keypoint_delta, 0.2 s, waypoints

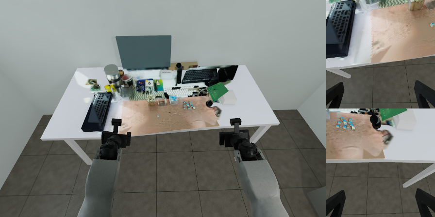R 343 718 437, 7 60 80, 99 -13 2, 89. L -231 725 435, -9 63 77, 99 15 0, 89. Base. Camera 943, 0 77 64, 100 0 0

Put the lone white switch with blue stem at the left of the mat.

R500500500 B509502500
